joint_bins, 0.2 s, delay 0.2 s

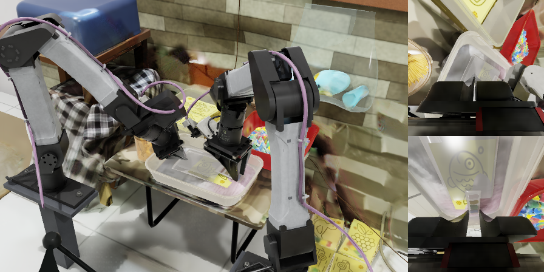R joints 45 108 74 -50 -3 -39, 244 -83 30, 2 10 -99, 99 -10 1, 26. L joints -58 84 35 -7 -35 -86, 234 67 41, 74 -9 -67, 40 -74 54, 0. Camera -569 -419 721, 74 39 -55, 48 -88 1

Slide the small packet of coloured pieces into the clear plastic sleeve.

130 129 130 128 127 129 65 128 128 128 128 128 128 0
